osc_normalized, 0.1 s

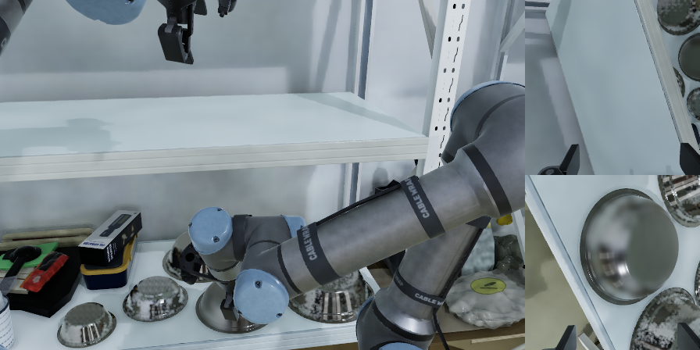R 354 -45 143, 52 -23 -83, 76 -33 56, 87. L 267 33 695, 75 -15 -64, -58 29 -76, 87. Camera -465 38 753, 92 -14 -37, -15 -99 0

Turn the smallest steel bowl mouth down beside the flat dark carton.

[0.000, 0.000, 0.000, 0.000, 0.000, 0.000, -1.00, 0.000, 0.000, 0.000, 0.000, 0.000, 0.000, -1.00]
